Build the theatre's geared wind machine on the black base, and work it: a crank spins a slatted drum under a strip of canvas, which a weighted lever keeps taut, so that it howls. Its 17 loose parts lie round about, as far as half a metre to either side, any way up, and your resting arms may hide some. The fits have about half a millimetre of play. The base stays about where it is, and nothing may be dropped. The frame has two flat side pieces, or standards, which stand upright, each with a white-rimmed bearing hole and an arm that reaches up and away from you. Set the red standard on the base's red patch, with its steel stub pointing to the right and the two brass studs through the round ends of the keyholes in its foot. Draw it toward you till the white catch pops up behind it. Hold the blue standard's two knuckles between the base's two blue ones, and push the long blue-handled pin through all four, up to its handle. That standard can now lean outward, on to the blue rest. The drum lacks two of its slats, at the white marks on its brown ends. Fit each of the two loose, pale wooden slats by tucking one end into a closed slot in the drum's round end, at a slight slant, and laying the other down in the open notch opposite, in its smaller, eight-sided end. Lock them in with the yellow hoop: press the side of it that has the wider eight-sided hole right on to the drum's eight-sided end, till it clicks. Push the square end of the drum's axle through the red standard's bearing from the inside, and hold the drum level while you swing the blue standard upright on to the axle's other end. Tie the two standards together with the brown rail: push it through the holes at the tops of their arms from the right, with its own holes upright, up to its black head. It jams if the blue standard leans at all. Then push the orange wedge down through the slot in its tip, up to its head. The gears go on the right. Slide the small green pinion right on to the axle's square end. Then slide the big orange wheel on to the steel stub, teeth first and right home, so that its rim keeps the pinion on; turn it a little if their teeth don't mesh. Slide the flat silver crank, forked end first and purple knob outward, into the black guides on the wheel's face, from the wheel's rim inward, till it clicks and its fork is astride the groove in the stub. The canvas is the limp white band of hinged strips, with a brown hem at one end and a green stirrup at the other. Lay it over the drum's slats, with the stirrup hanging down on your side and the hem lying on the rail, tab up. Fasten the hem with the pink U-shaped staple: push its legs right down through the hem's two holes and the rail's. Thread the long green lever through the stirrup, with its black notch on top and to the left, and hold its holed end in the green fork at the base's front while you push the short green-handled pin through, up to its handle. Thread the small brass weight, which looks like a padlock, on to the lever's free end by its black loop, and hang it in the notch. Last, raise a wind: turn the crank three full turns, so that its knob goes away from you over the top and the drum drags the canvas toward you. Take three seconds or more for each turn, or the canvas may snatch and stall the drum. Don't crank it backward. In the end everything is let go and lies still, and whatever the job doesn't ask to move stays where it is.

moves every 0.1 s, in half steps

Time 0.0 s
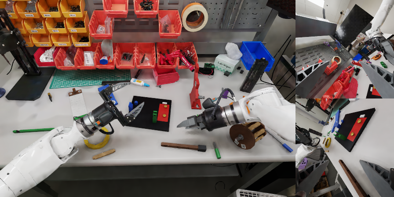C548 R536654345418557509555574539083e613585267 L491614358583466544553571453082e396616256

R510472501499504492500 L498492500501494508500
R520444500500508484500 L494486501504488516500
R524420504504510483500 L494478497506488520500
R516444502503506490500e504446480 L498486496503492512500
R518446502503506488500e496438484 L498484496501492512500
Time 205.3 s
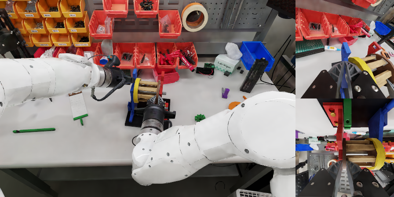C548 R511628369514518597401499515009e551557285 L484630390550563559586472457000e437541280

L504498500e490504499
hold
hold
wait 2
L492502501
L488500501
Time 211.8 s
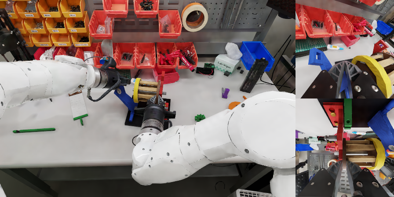C548 R511628369514518597401499515009e551557285 L480634392551563558585471457000e435544282

L507502507
L508496503
L512492501
L514492501
L512494501
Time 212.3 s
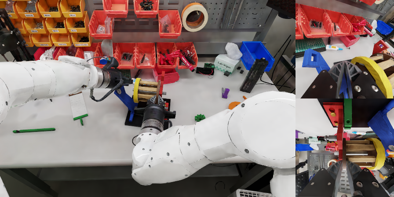C548 R511628369514518597401499515009e551557285 L482634393551563559585471457000e436544282

L510496499
L510496499
L510494499
L508494499
L506496499
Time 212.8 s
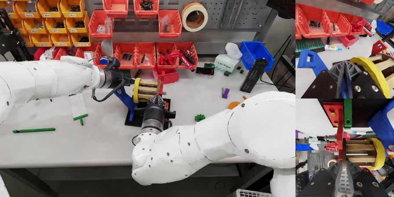C548 R511628369514518597401499515009e551557285 L484634392551563559585471457000e436544282

L504496502
L504494502
L502496502
L502496502
L502496502
L500496500
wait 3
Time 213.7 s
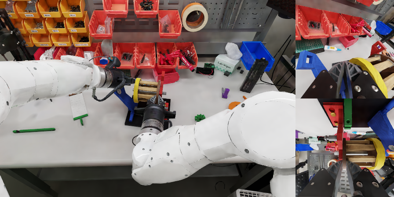C548 R511628369514518597401499515009e551557285 L484633392551563559585471457000e435544282

hold
R498500500 L477484492503504490500
R496500500 L454464484506508479500
L438462484506506477500
L438476482508506477500
L432490481508508475500
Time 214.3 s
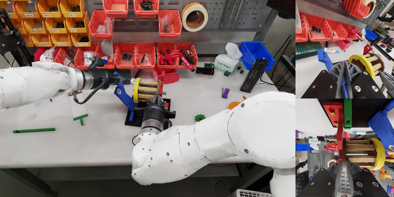C548 R511628369515518597401499515009e551557285 L474627388566549557575459448000e423548278

L432502481506506477500
L441524488506506475500
L450544487507510473500
L455550488504508480500
L473550495504506481500
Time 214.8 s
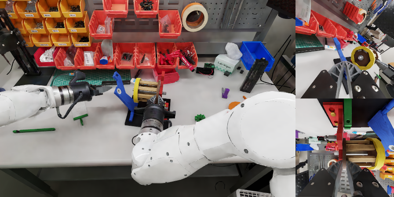C548 R511628369515518597401499515009e551557285 L462635383579530553560447440000e413564280

L490546501506506481500
L492552499503504486500
L494536501503504490500
L506522501503502492500
L514512503
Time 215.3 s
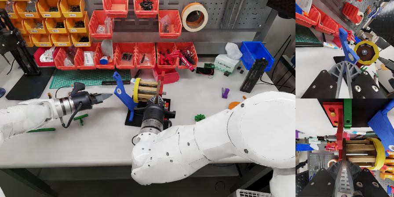C548 R511628369515518597401499515009e551557285 L461644383584520551552442437000e413578286

L520506502502502496500
L518506500
L514508501
L514506501502502498500
L516508498
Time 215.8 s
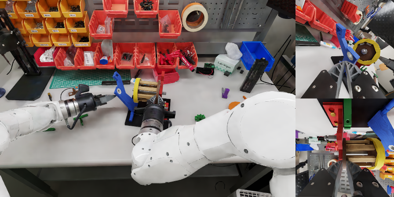C548 R511628369515518597401499515009e551557285 L465646382585517550550442436000e414580287

L512506501
Re492496497 L508500503
Re492496497 L506500501
hold
hold
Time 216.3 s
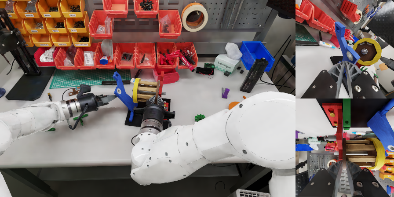C548 R511628369514518597401499515009e550557284 L467646383585517550549442435000e414580287

hold
hold
hold
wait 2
L504496500
L508492497
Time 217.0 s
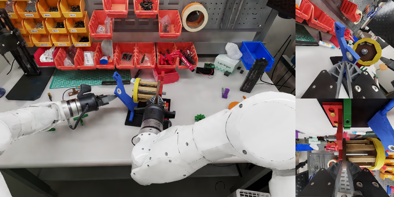C548 R511628369515518597401499515009e550557284 L467646383585517550549442435000e414580287

L510492497
L508494497
L510494497500500498500
L508492497
L510492497
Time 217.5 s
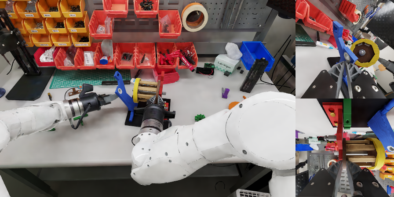C548 R511628369514518597401499515009e550557284 L470644382585516550549441436000e414578287

L510490499
L508494497
L508494497
L512494497
L510494497
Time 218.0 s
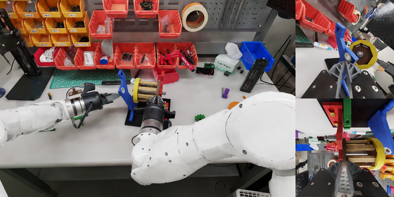C548 R511628369514518597401499515009e550557284 L473642382585516550549441436000e414576287

L512494497
L512494497
L512496497
L512496497
L512496497
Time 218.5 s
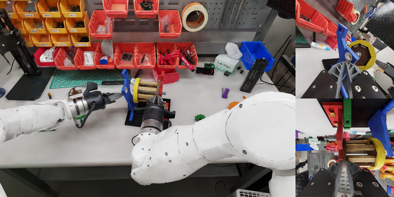C548 R511628369514518597401499515009e550557284 L475641381585516550549441436000e415574286

L512496497
L512496497
L512496497
L510496499
L512498499
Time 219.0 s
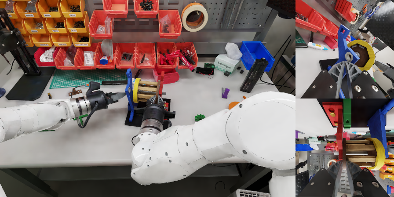C548 R511628369514518597401499515009e550557284 L478641381585516550549441436000e415573286

L514496497
L510496497
L508498499
L510498499
L514498497
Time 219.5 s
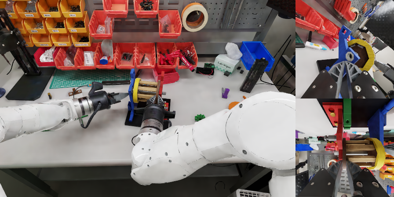C548 R511628369514518597401499515009e550557284 L481640380585516550549441436000e416572286

L514496499
L510496499
L508496499
L506498499
L506498497
